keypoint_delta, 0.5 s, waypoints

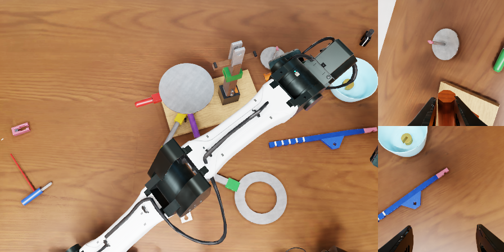R 401 699 201, 27 82 51, 89 -1 -46, 49. L 214 743 392, 8 78 63, 43 54 -72, 14. Camera 898, 0 94 33, 100 0 0

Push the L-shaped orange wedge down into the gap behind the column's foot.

R505499502494501499502502496 L488529507428480524447488502
